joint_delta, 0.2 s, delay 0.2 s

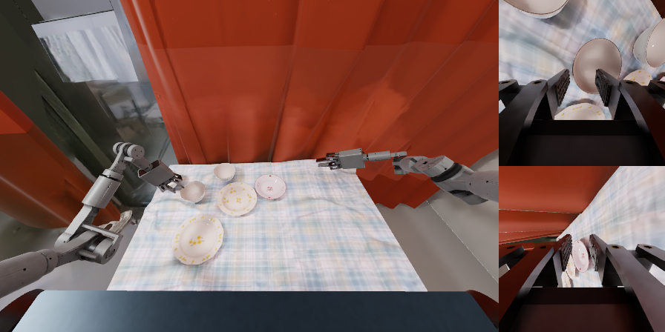R joints -50 67 157 0 40 78 -42, 720 -378 167, 38 77 -52, -13 -51 -85, 26. L joints 51 91 -93 -78 -26 96 -48, 575 367 134, 21 -23 -95, 42 -85 31, 39. Torso joints 166. Base. Camera 59 2 806, 71 1 -71, 0 -100 -1

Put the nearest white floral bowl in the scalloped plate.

R516486568505432529534502 L468487487488476564472503 T460 B500500500
